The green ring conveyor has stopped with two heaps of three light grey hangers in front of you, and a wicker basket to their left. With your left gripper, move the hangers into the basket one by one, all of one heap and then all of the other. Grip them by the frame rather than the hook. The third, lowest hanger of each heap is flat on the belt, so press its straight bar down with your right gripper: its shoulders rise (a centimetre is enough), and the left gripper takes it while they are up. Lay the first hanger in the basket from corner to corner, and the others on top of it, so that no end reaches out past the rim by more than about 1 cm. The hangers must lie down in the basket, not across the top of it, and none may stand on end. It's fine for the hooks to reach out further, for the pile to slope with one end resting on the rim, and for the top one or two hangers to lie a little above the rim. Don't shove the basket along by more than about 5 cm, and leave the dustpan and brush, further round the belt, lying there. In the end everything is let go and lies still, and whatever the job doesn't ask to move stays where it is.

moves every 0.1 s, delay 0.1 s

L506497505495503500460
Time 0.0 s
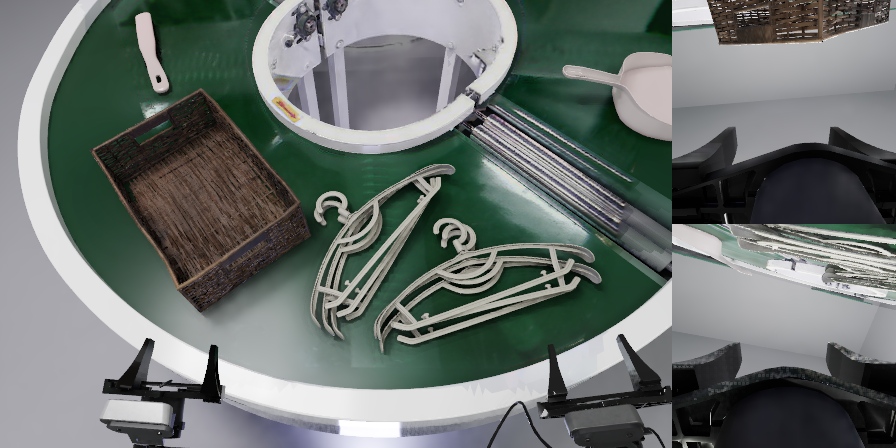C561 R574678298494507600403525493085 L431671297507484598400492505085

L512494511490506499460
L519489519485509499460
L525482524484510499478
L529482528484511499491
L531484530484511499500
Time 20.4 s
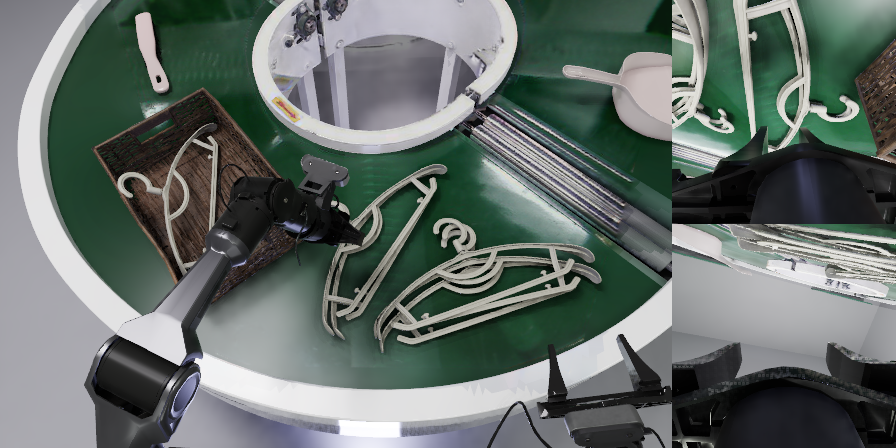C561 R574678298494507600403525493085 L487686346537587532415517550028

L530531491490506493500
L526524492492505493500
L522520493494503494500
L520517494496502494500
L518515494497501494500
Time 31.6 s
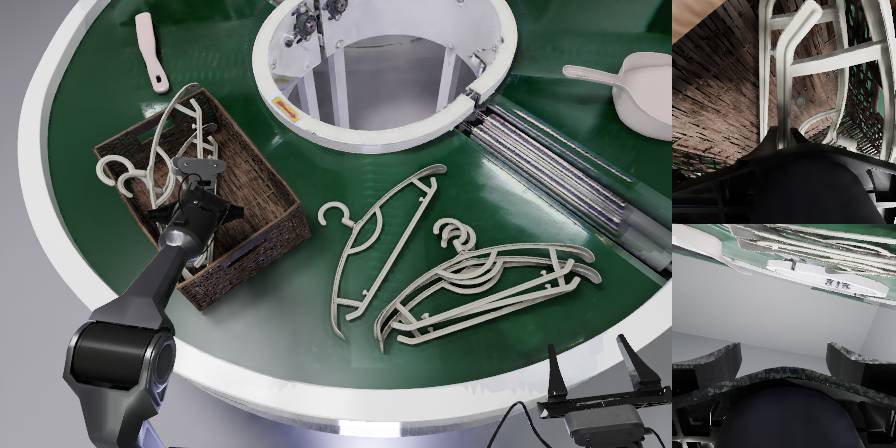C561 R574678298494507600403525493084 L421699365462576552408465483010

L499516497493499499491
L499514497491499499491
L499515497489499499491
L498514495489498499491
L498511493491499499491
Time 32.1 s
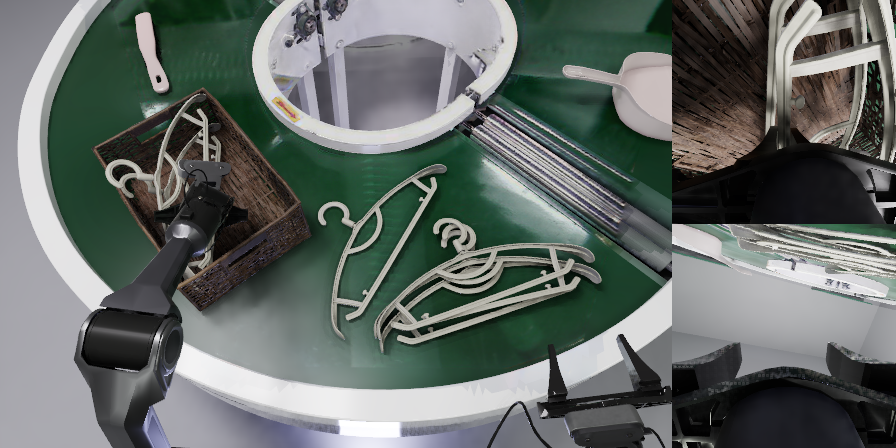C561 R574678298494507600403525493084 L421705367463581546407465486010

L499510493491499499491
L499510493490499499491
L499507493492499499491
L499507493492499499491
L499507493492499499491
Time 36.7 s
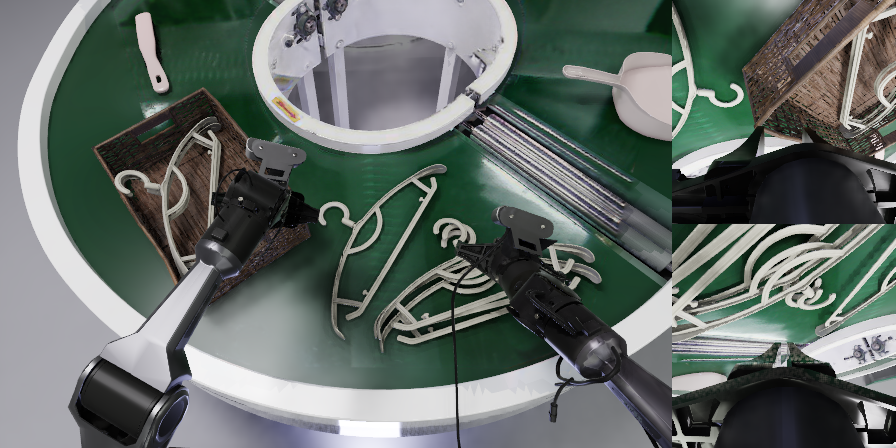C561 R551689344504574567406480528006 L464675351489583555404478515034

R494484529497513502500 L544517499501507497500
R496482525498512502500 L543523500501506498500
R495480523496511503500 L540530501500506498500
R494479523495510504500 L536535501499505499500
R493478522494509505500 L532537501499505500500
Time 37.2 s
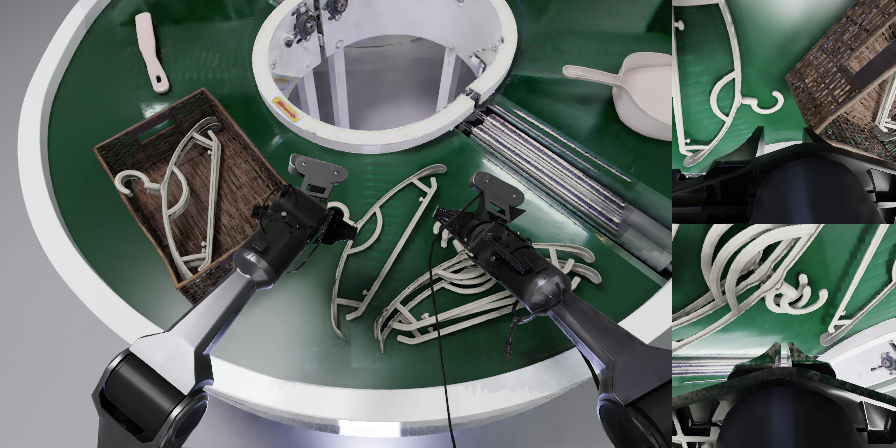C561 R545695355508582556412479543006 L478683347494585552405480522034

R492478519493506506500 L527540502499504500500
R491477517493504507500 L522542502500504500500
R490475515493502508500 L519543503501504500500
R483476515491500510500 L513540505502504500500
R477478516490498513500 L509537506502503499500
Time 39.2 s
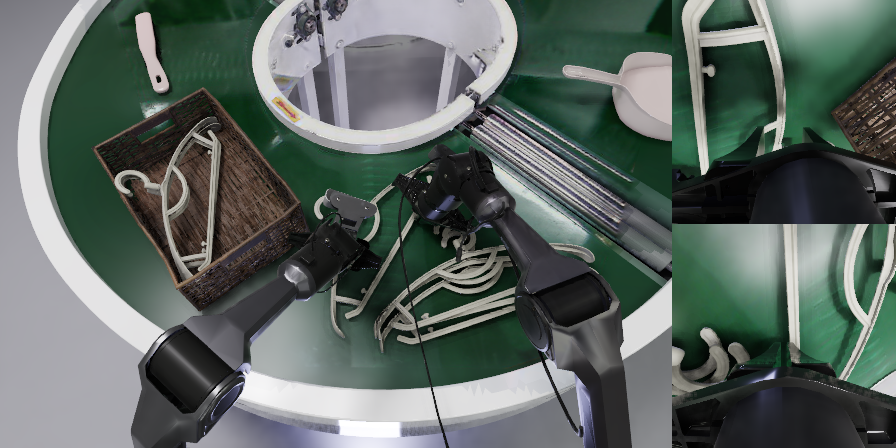C561 R524715369478595522420470552006 L486706347496586551406480527034

R499459498504498503500
R499459498504498503500
R499459498504498502500
R499459498505498502500
R499459498505498502500
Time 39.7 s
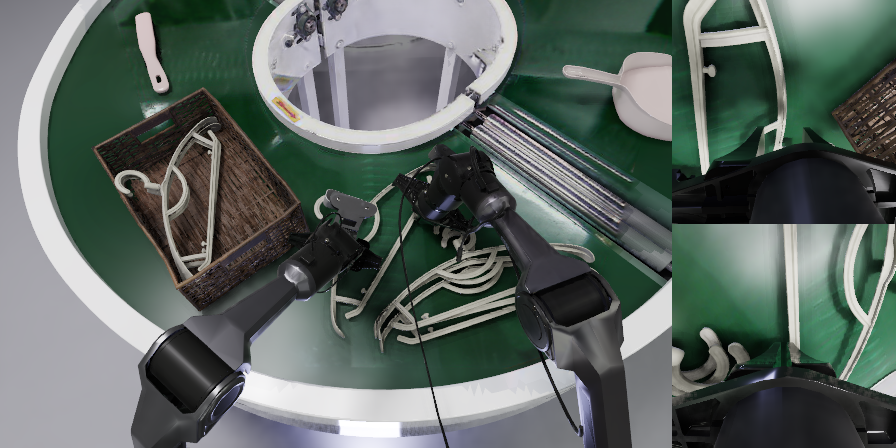C561 R524715369478595522420470552006 L486706347496586551406480527034

R500461498504498502500
R499467498504498502500
R500478499503499502500
R500489500
R500497500
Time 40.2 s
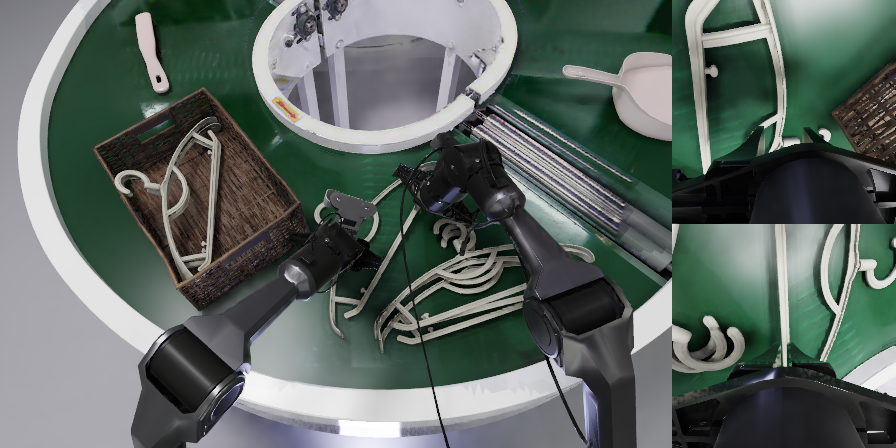C561 R524705369475594525420466549006 L486706347496586551406480527034

hold
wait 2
R494509499
R489515498501499500500
R486519497501498500500
R485519497
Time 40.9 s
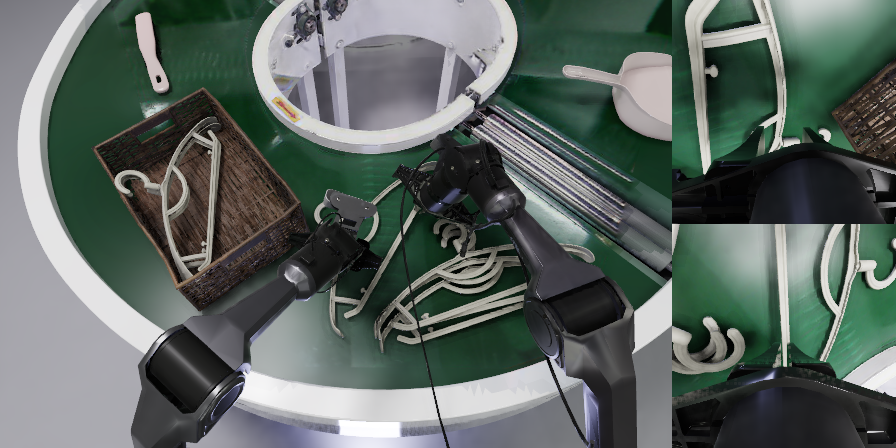C561 R523707369475594525420466549006 L486706347496586551406480527034

R487516498
R490516499
R494515500
R495515500
R495515500
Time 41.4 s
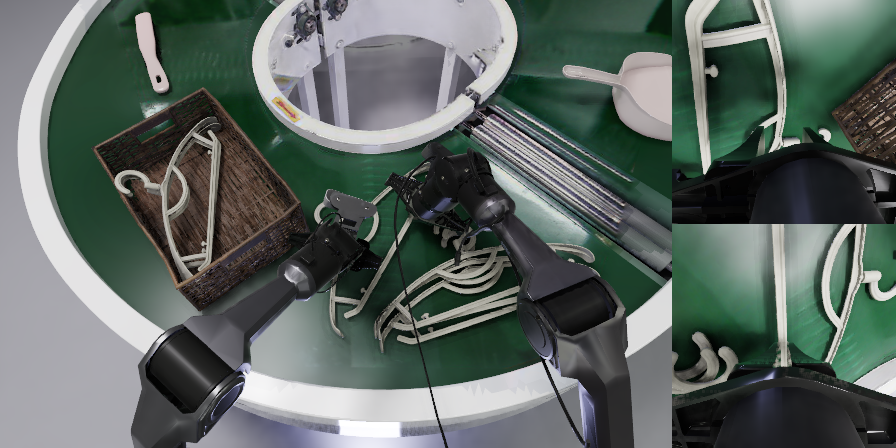C561 R521711368475594525419466547006 L486706347496586551406480527034

R495514500
R496513499
R496512499
R496510499
R495508500
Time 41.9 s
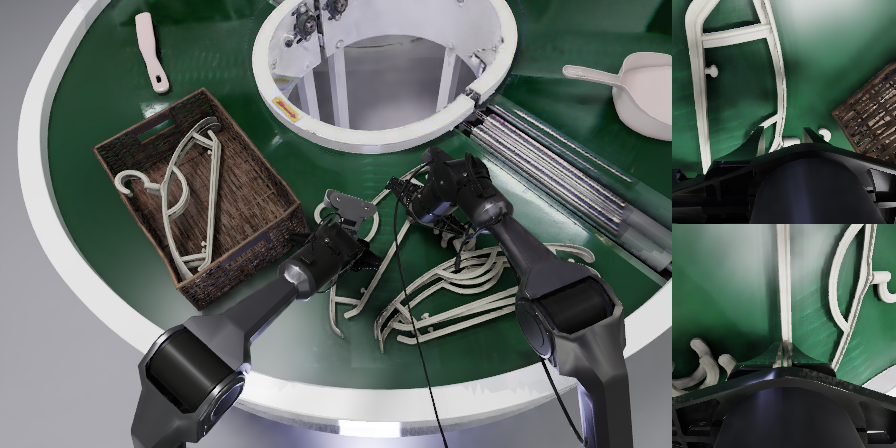C561 R521714368475593525419466548006 L486706347496586551406480527034

R496508499
R496507499
R496508499
R496508499
R496507498
R498506498
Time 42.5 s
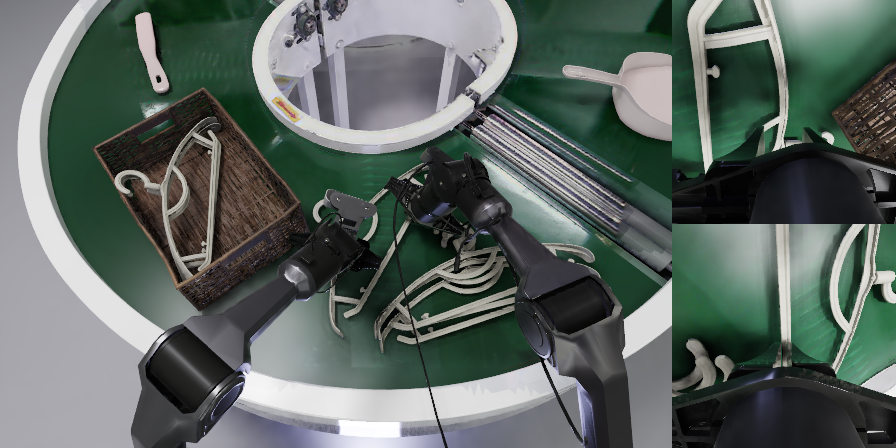C561 R520715369475593526419465547006 L486706347496586551406480527034

R499505498
R500504498
R500504499
R501503499
R501503499
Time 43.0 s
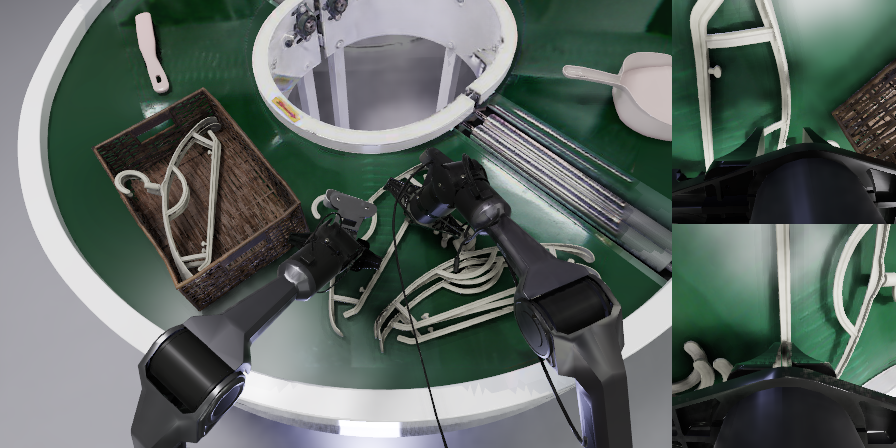C561 R520715369475593526419465547006 L486706347496586551406480527034

R501503499
R500503499
R500502499
R501502499
R501502499 L497508502503500500500
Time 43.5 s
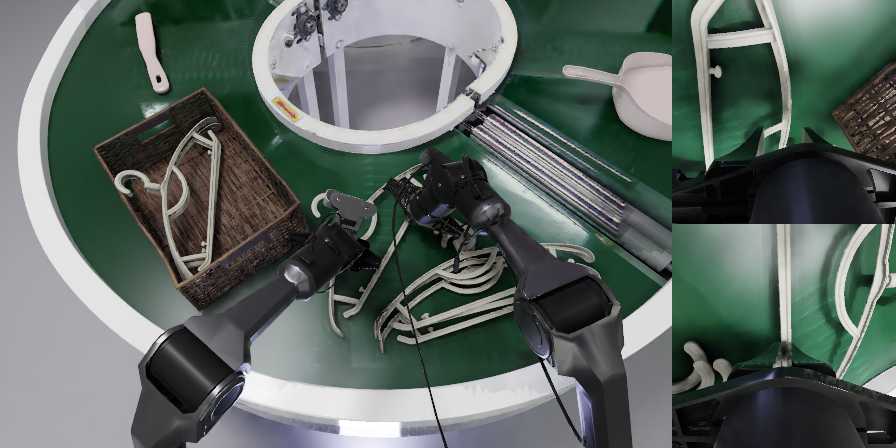C561 R520715368475593526419465547006 L486706347496586551406480527034

L495516505505500499500
L494521506505500499500
L495520506505499498500
L495517505503499498500
L494515505
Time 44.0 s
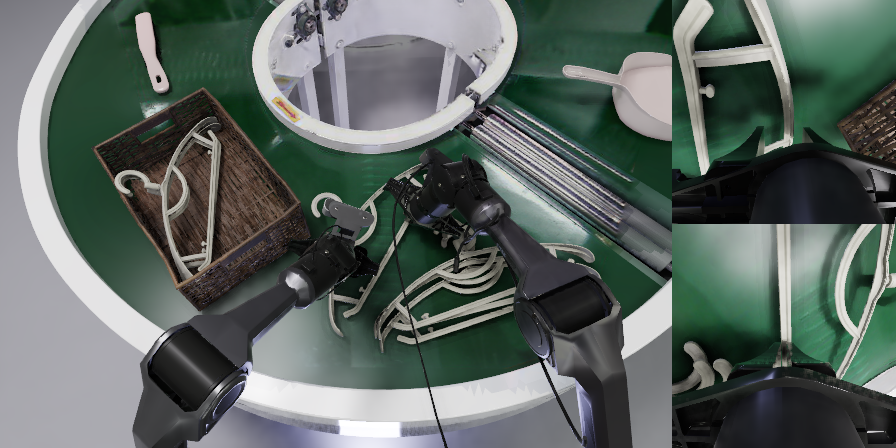C561 R520715368475593526419465547006 L485713348498584554406480527034

L495509504
L496505503
L497502502
L497501502
L497501502
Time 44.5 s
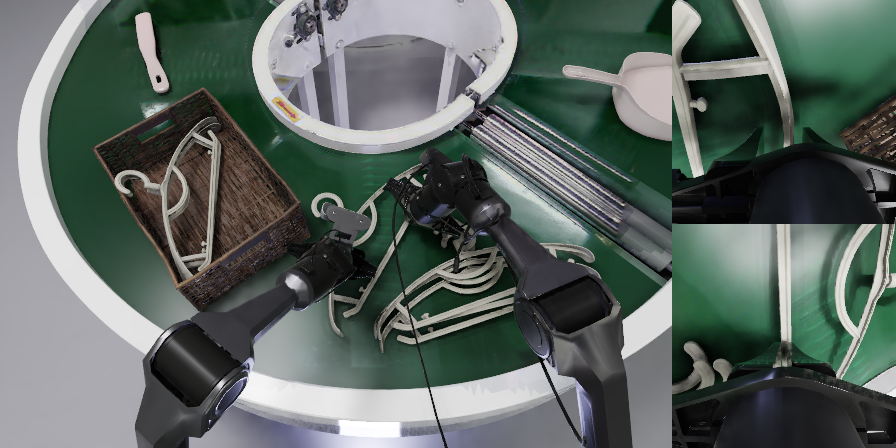C561 R520715368475593526419465547006 L484716348498583555406481527034

L497501502
L498501502
hold
L499500500500500500466
L500500500500500500466
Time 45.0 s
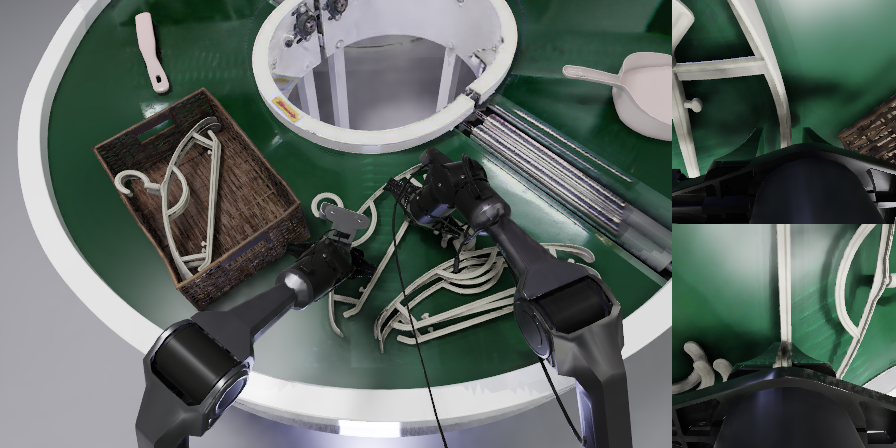C561 R520715368475593526419465547006 L484716349498583555405480526027

L500500500500500500481
L501499500501500500491
L501499500500500500491
L501500500500500500491
R502487497
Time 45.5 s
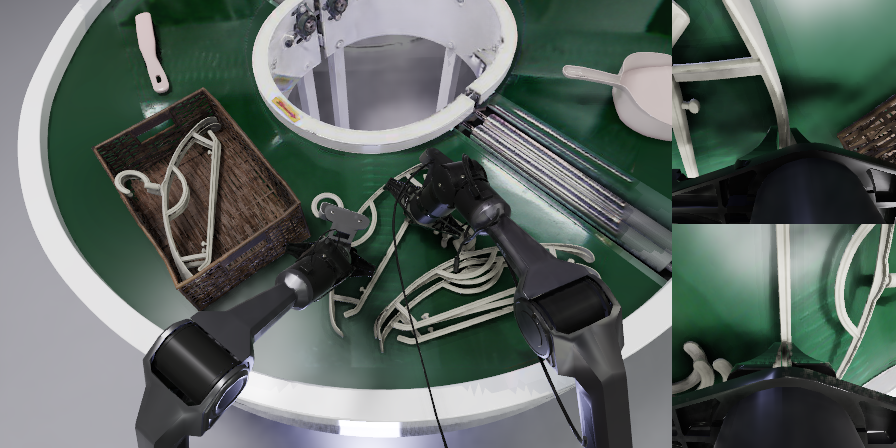C561 R520715369475593526419465547006 L483716349498583555406480526010

R505472495
R506463494
R510451492 L500492500
R515441494504501502500 L500485500
R520438493505502502500 L500479500
R519452496504502501500 L500480501
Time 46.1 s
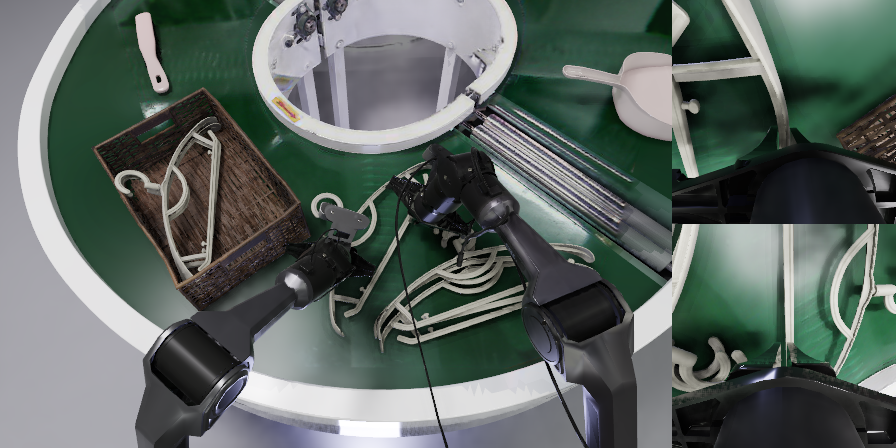C561 R522706364475594522418467547006 L483715349497584555405480526010

R531454493505505500500 L501464501502500500491
R544452490506509500500 L501450501
R547452490507510501500 L501441502505499500491
R544456492507510501500 L502441502507499500491
R538463492506510501500 L502445501508498500491
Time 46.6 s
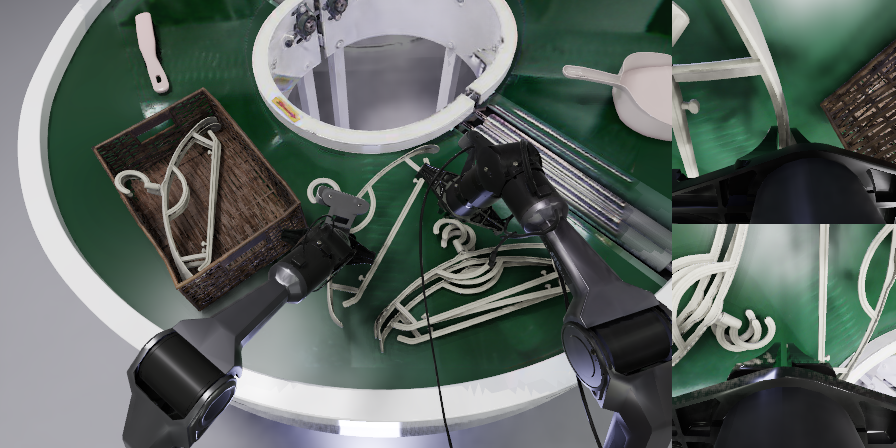C561 R534692359477593527421465551006 L483702350496582557405479524010

R527473496505508501500 L502460500506499500491
R524476496505507501500 L497460502507498500491
R525476495505507501500 L493456504509496501491
R527475495505508500500 L490449505511495501491
R531473494506509500500 L481452509511493502491
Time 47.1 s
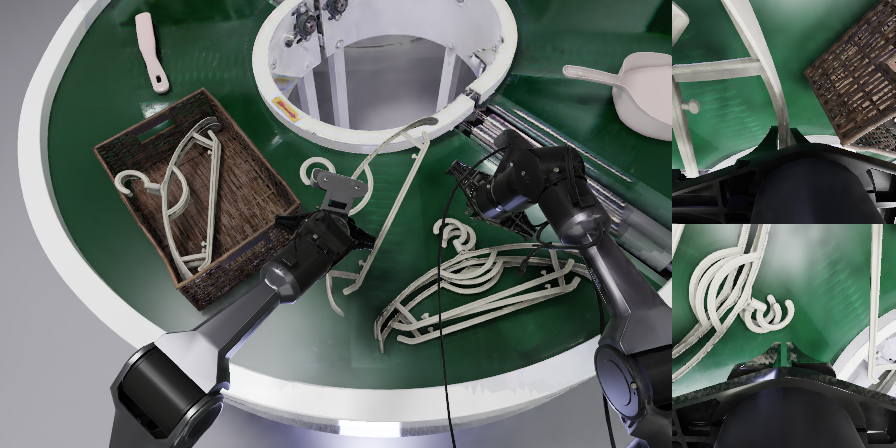C561 R544685354479592532426464556006 L483687350493578563404477518010

R533474491507510500500 L471458512510492504491
R528478492506508501500 L472469511508493504491
R530477491507509501500 L465473512507492505491
R534477489508511500500 L460474513508491505491
R537476486508512500500 L457474514508490505491
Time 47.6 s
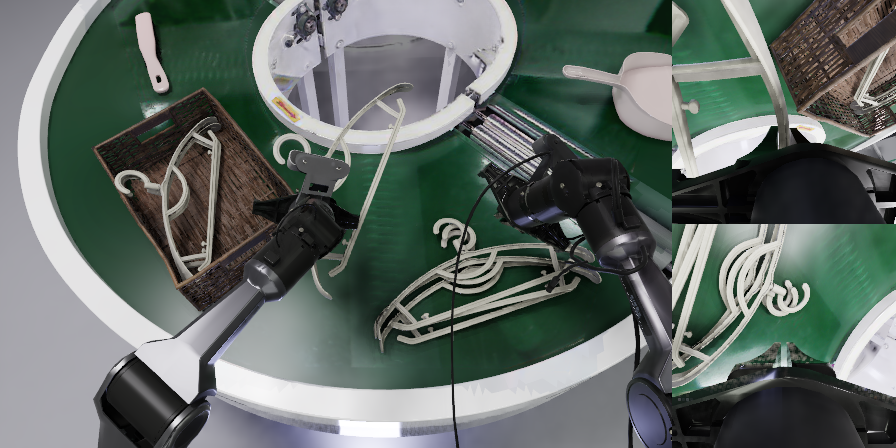C561 R554678347482591537431462562006 L474677354484571568404472507010

R538477484508513500500 L454475513508490506491
R538479482508513500500 L452478511506490507491
R538482481508513500500 L452480510506490507491
R537485480508513499500 L451482508505490508491
R536487479508513499500 L450482506505490508491
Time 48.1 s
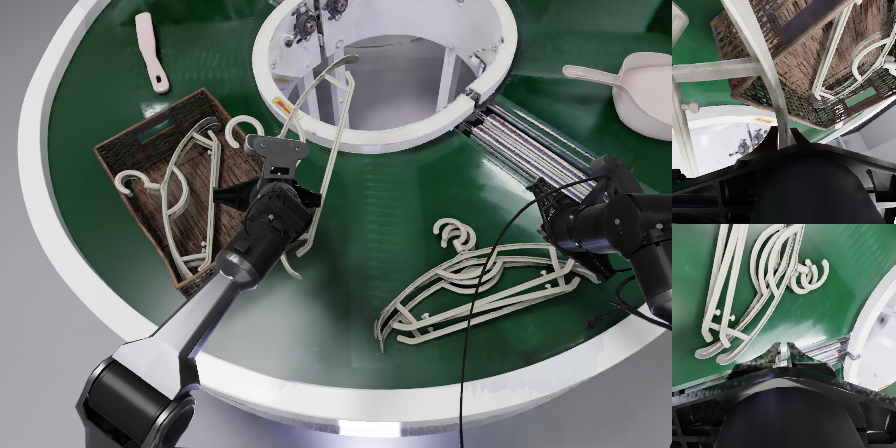C561 R568672335490588546442458569006 L456670360470565570406467490010

R535489479508513499500 L450483505505490508491
R534491478508513499500 L449484503504490509491
R534494477508514499500 L449484502504489509491
R533495477508514498500 L449484501504490509491
R531498476508514498500 L449484499503489509491
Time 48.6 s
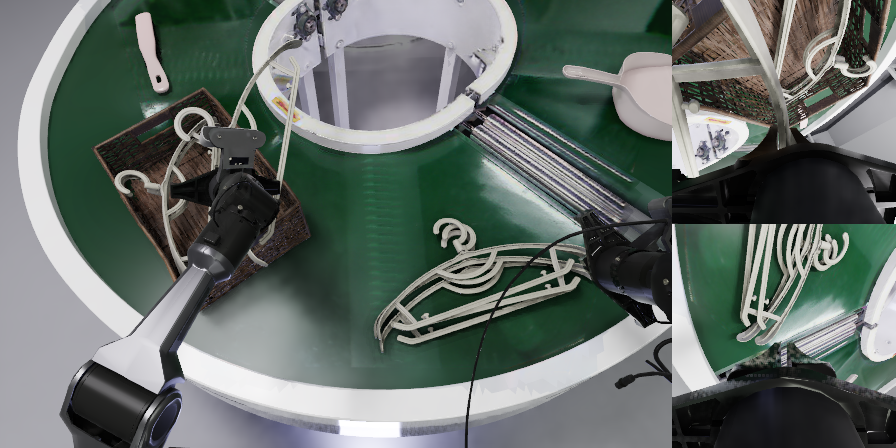C561 R580670321499585553453453575006 L438667362456559568411461476010

R530501475508514498500 L448485497503490510491
R529503475508514498500 L449485496503490510491
R528505476508515498500 L448485494502490510491
R526506478507514497500 L452485494502490510491
R523506482506513497500 L457486493502491509491
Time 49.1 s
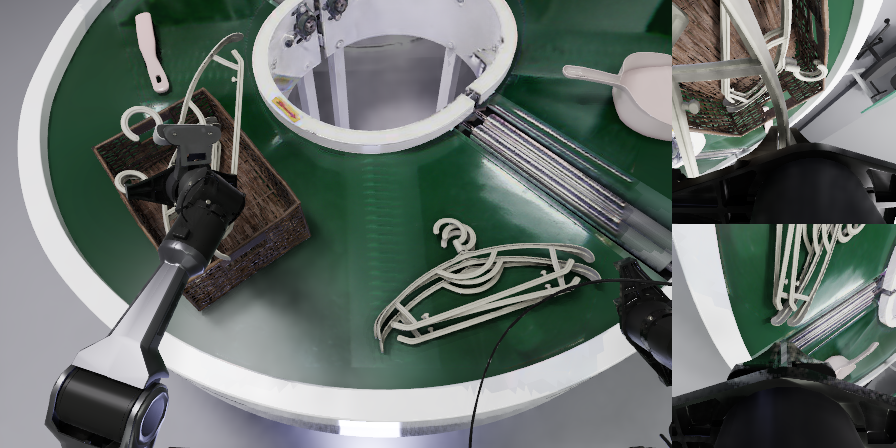C561 R588674305510580559465447578006 L420664362444554563418456464010

R520504487505511498500 L463487493502492509491
R516501496504508498500 L469488493501494508491
R513499502504505498500 L473488494501495507491
R511497506503504498500 L477489494500495507491
R510496507503503498500 L480490495500496507491
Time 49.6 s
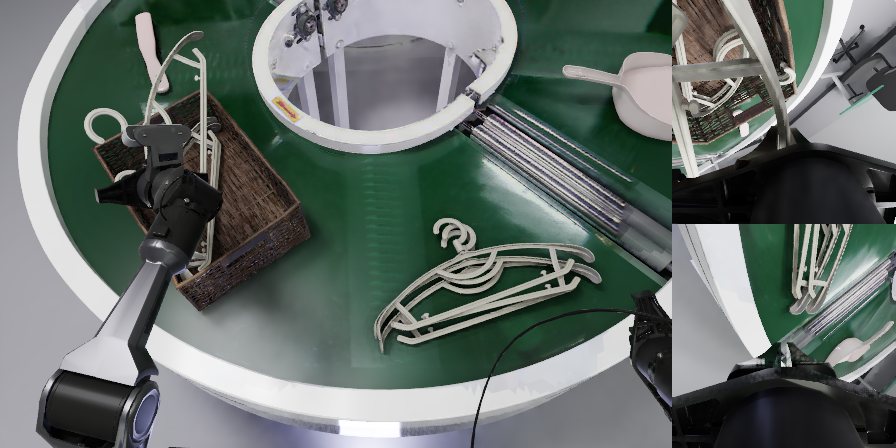C561 R591677298516578560471445578006 L410662361437551559423453458010

R509496508502503498500 L482490495500497507491
R509496508502503498500 L482490494500497506491
R509496509502503499500 L482490494500496506491
R509496509502503499500 L483490495500497506491
R509495509502502498500 L486490496500497506491
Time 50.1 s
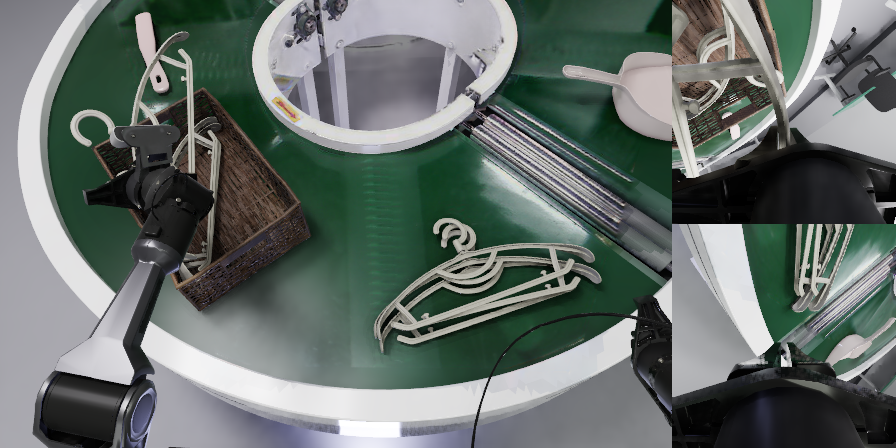C561 R592677298517578561472445579006 L407662360435550557424452456010

R508495510 L488491496500498506491
R507495510 L490491497500498506491
R507495511 L490491497500498506491
R507495511 L491491497500498505491
R506494509 L491491497500498505491
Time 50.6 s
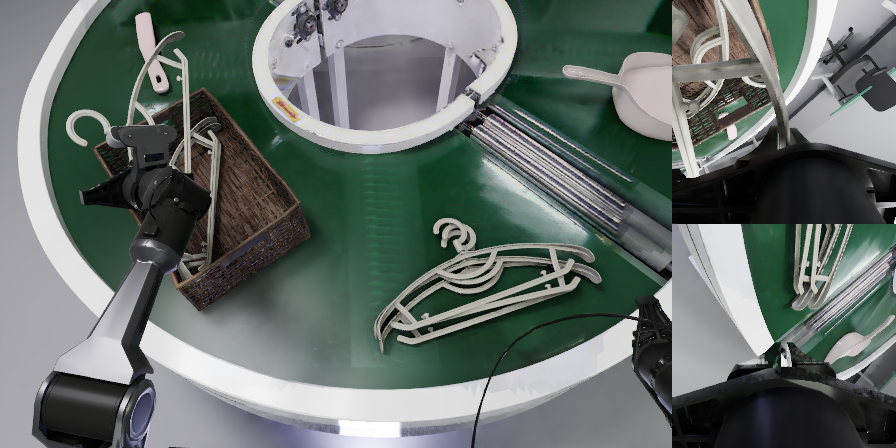C561 R592676298518576562472444578006 L405661360433549557426451455010

R505495507 L492493497500498504491
R503497504 L495494498500499503491
R502499502 L498496499
L499497499
hold
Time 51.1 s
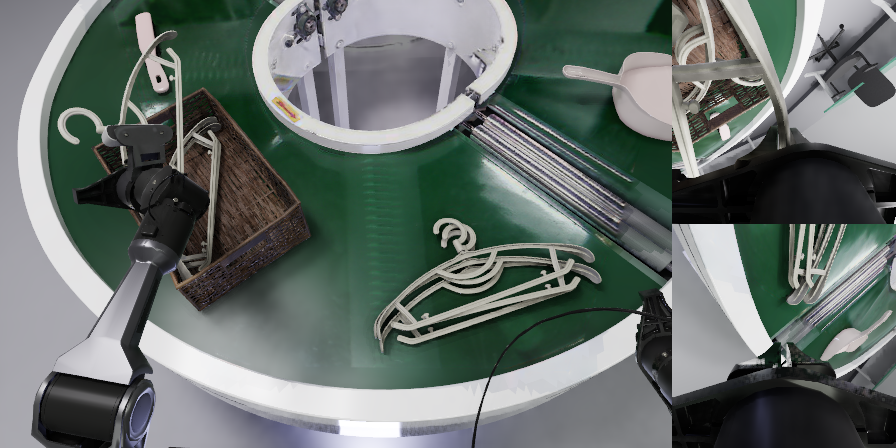C561 R593675300519576562472443578006 L403660359431546556428448454010

hold
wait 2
L501515503
L501529506500500502491
L502537508
L503545506499502501491
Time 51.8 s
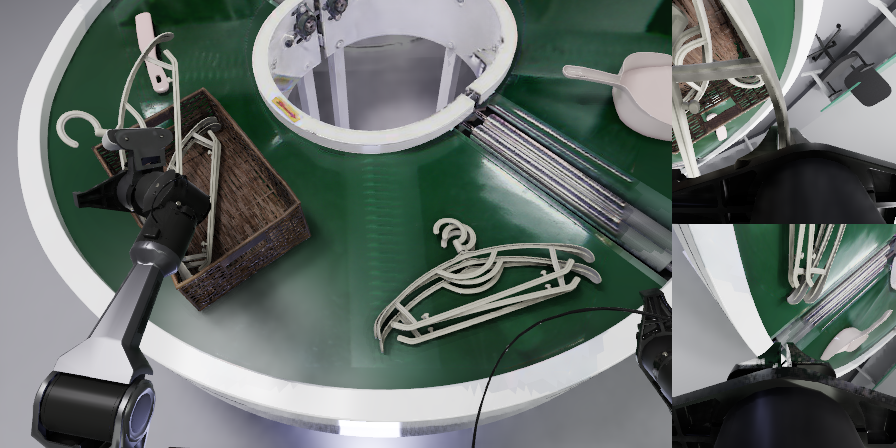C561 R594675300520576562472443578006 L402664359429544555430447452010

L503550501498503500491
L504544498498503500491
L503539497496501499491
L501535497493500499491
L500530496490499499491
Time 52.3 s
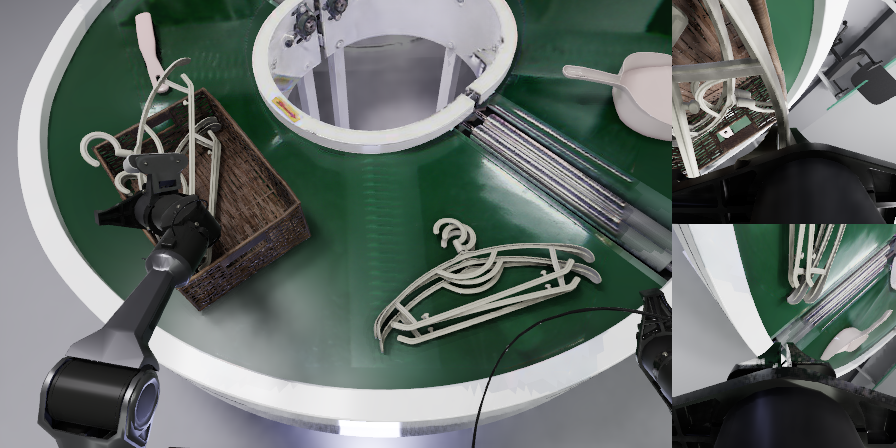C561 R594675300520576562472443578006 L403677360431545557428446456010

L499526494488499499491
L499523493487499499491
L498520493488498499491
L497518494488497499491
L497518495488497499491
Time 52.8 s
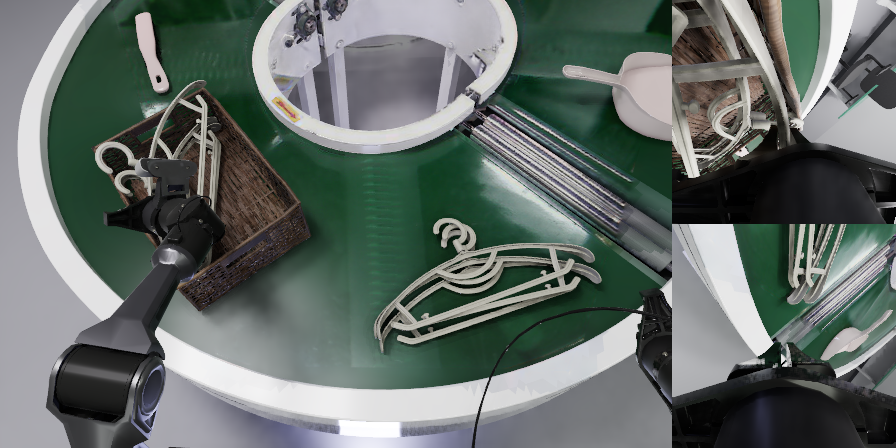C561 R594675300520576562472443578006 L403684360433552553427441465010

L497517497488496499491
L497517497489496499491
L498514496491496499491
L499515497491497499491
L501516498490498499491
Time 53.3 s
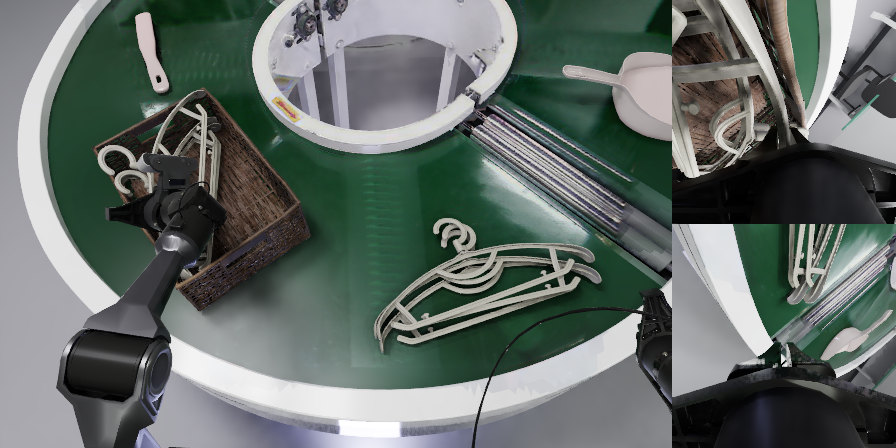C561 R594675300520576562472443578006 L402686361432556546428439467010

L502516498491499498491
L502514498492499498491
L501511497494499498491
L502509497496499499491
L502507496497499499491
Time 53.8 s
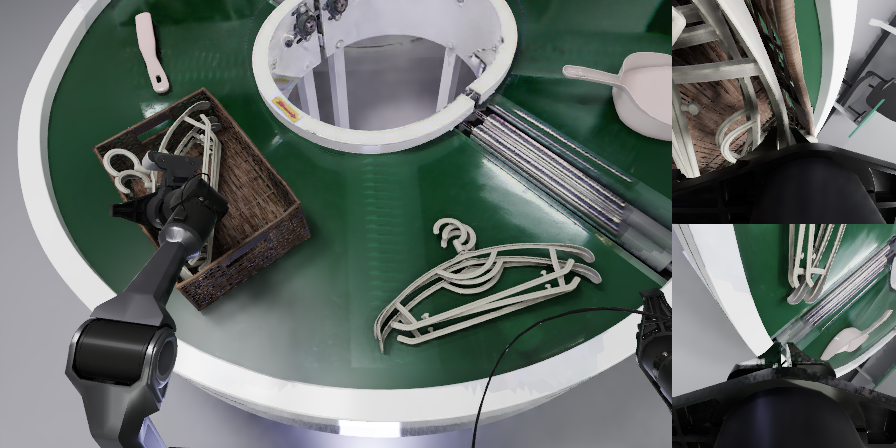C561 R594675300520576562472443578006 L402689361432560542428437473010

L502507496497498499491
L501506496497498499491
L501506496497498499491
L501505496
L501503497
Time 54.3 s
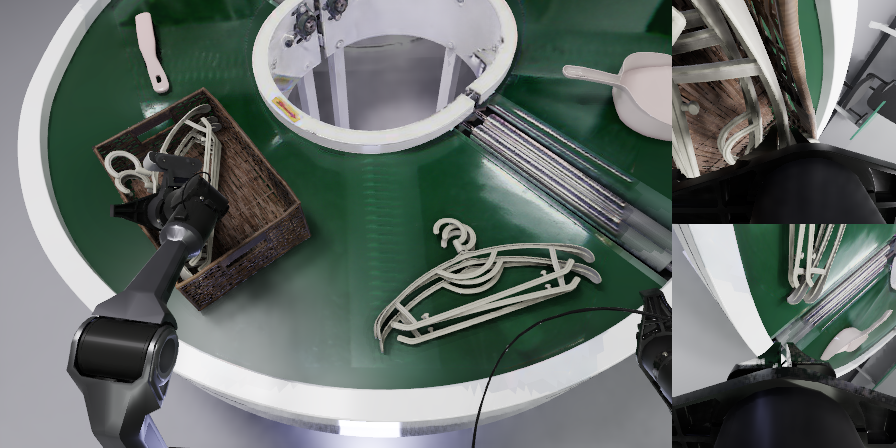C561 R594675300520576562472443578006 L402690361432561541428436473010

L501502497
L500502497
L500502498
L500502498
L500502498
L500501499
L500501499
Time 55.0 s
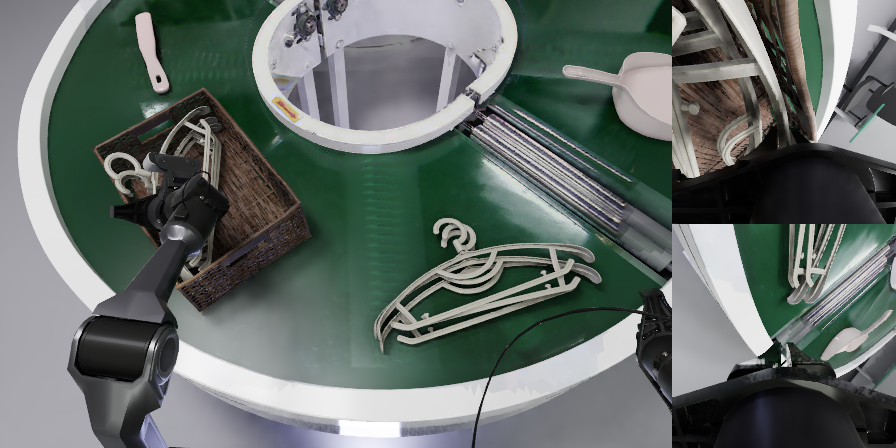C561 R594675300520576562472443578006 L402690360431561539428436473010

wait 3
L500501500500500500514
L500501500500500500510
L500501500500500500506
hold
hold
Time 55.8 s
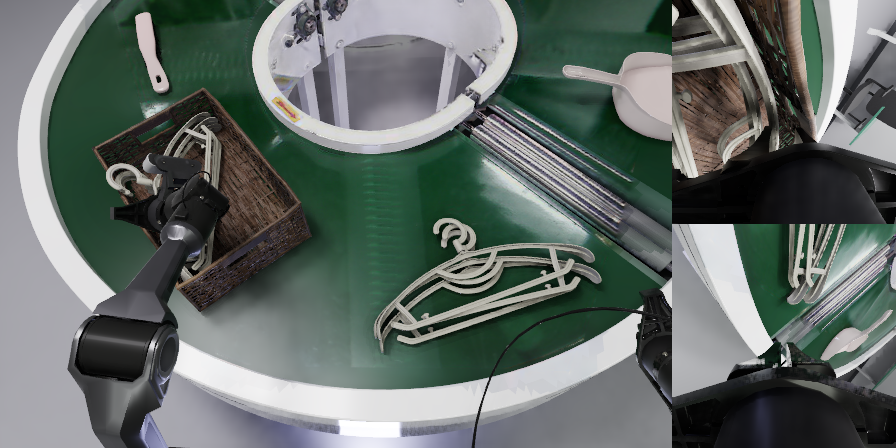C561 R594675300520576562472443578006 L402691360431562538428437472020

hold
L507485502
L514470503
L526467501499505497500
L536470498498509493500
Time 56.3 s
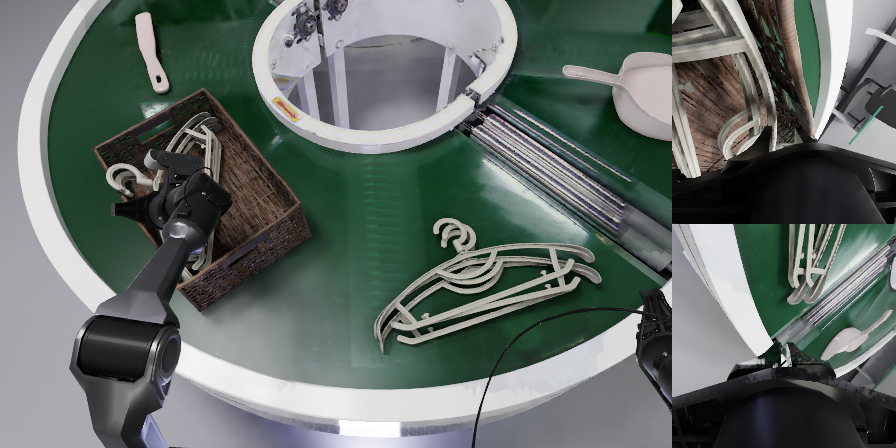C561 R594675300520576562472443578006 L405687360431562538428436473020

L542478496497513490500
L545483496497515488500
L546486495498516488509
L546487495498516488509
L547487495499516488505
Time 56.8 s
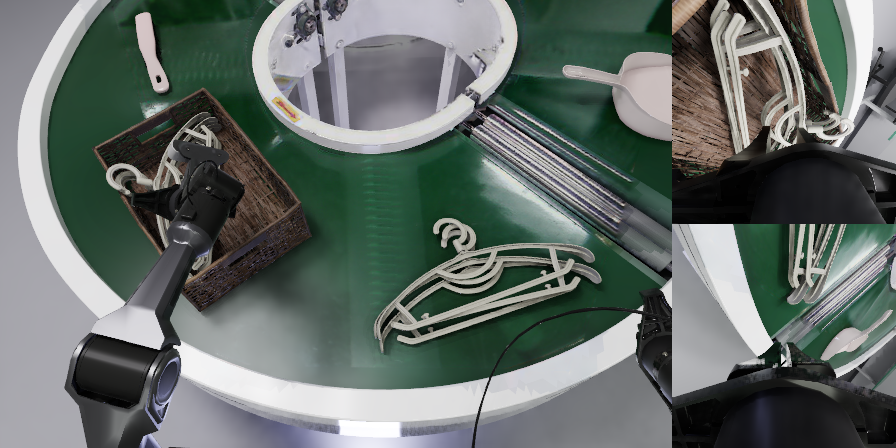C561 R594675300520576562472443578006 L421681357447573543417445489025

L548488495499517488500
L548488495500517488500
L549487495500518488500
L550488494500518487500
L551489494500518487500
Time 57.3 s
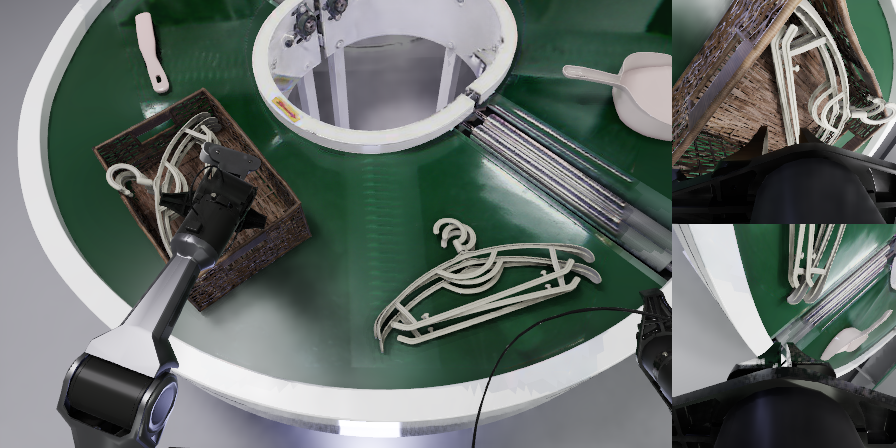C561 R594675300520576562472443578006 L439678351468582547410458512028

L551490494500518487500
L552490494500519487500
L553491493500519486500
L554492493500519486500
L555493493500519486500
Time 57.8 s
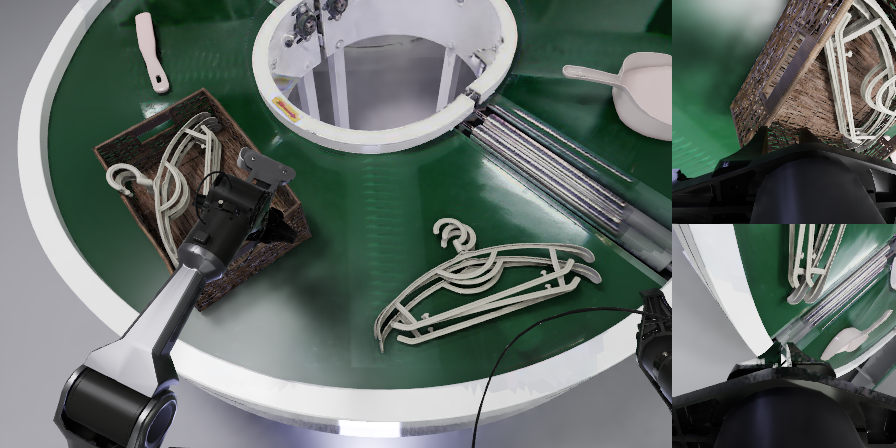C561 R594675300520576562472443578006 L453677346487588546410470532028

L556494493500519485500
L556494493500519485500
L557495494501519484500
L558495494501518484500
L559497495500518483500
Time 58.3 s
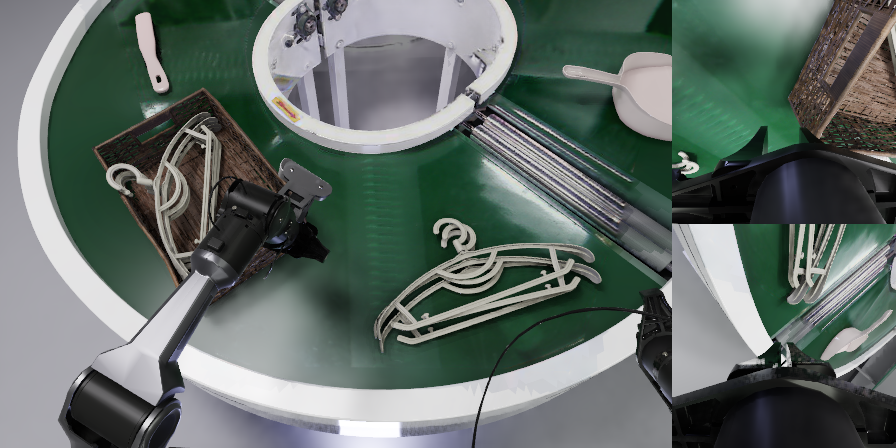C561 R594675300520576562472443578006 L471678339509591540418484556028

L560500495499518483500
L560502495499518483500
L560503494499517482500
L561502494499516482500
L561502493498515481500
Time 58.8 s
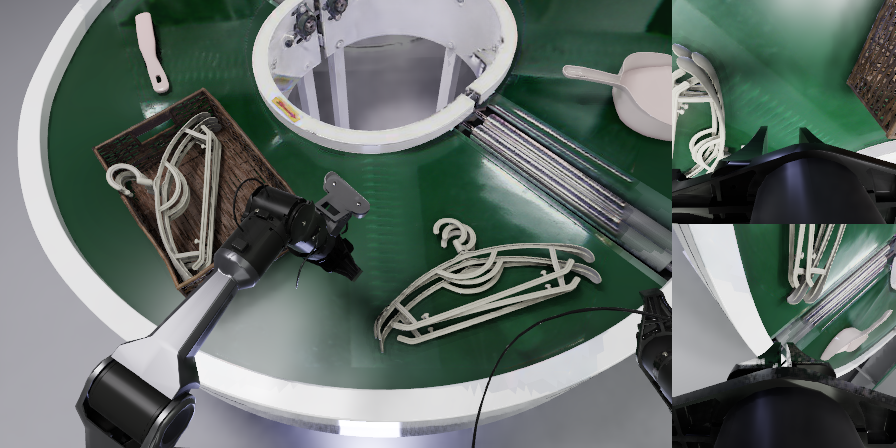C561 R594675300520576562472443578006 L487683334528592528432498574028

L561502493498514481500
L560502492498514480500
L560501491498513480500
L560502490498512480500
L560502488498511479500
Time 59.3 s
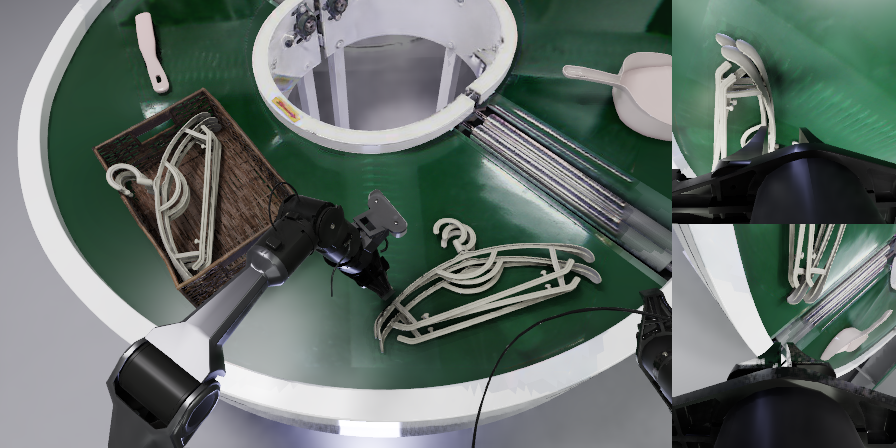C561 R594675300520576562472443578006 L502689329542590514448511585028

L559501488498510479500
L553502489498508480500
L546503490498505482500
L540502492499503483500
L535500494499501484500
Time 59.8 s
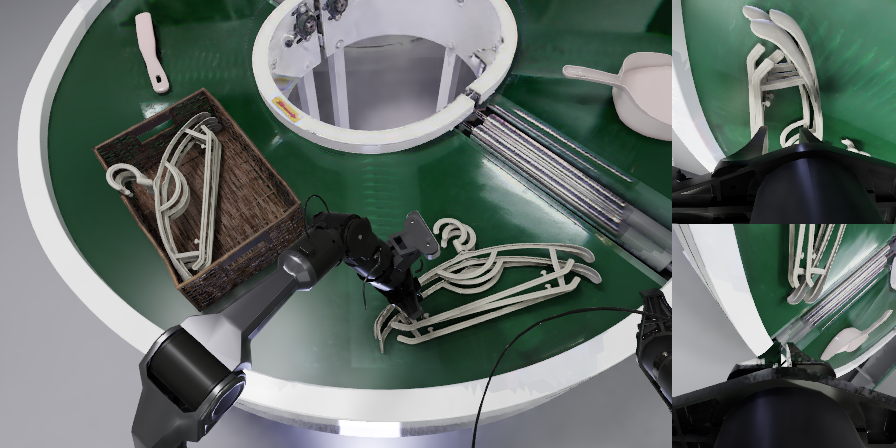C561 R594675300520576562472443578006 L517697322555584502465521591028

L531497495499500485500
L528494497499499486500
L524493499499498488500
L522493499499497489500
L520493500499496489500
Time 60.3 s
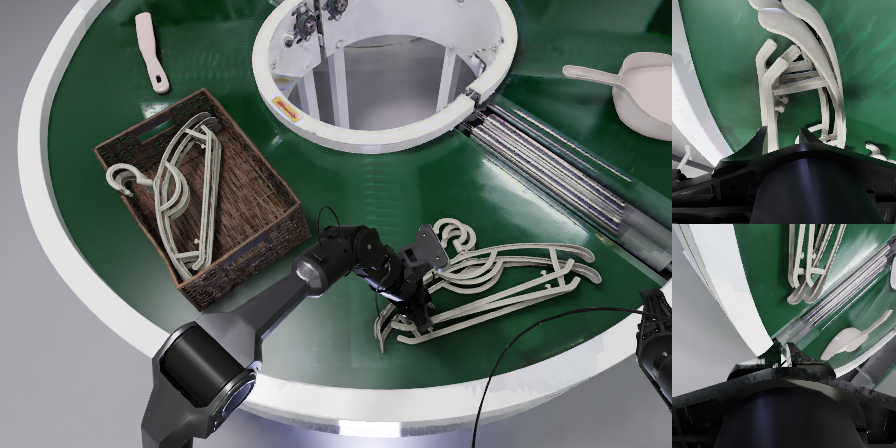C561 R594675300520576562472443578006 L521701320558581499469523592028

L519493500499496489500
L519493500499496489500
L519492500499496489500
L518489501499496490500
L517487502499495490500
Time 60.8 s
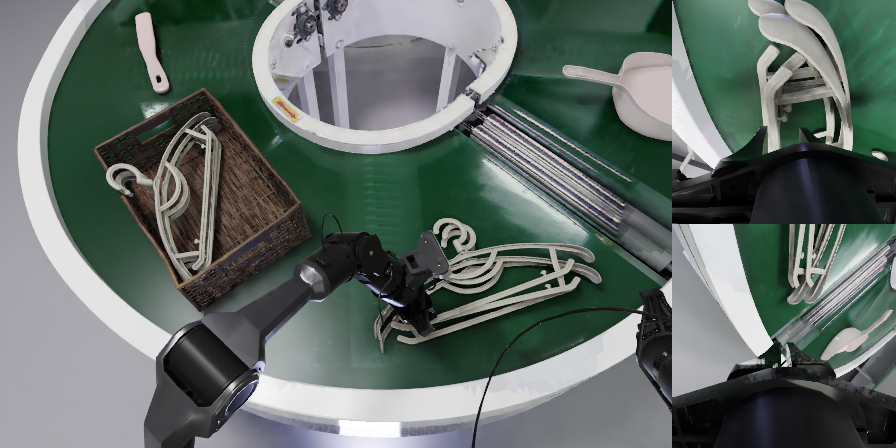C561 R594675300520576562472443578006 L522704318559581498471523593028

L517486503498495490500
L517485503498495490500
L517485503499495490500
L515486503499496491500
L512488501499497493500
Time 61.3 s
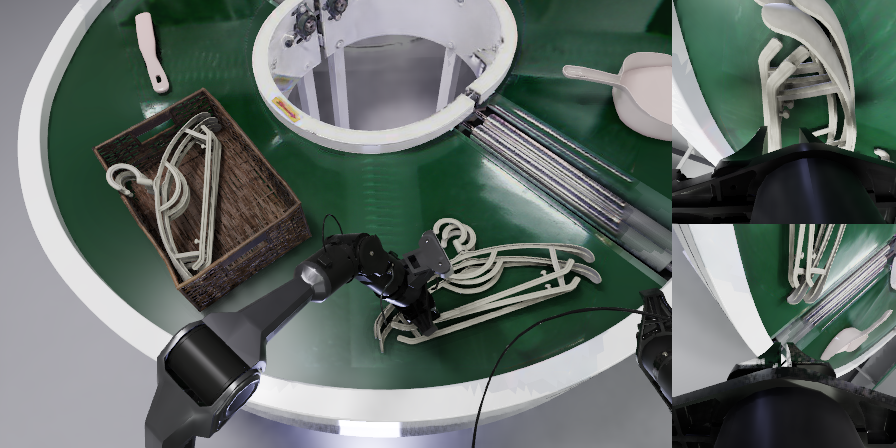C561 R594675300520576562472443578006 L523704319562579499470525592028

L508490500498498495500
L505493500499499496500
L503494500
L502496500
L500498500
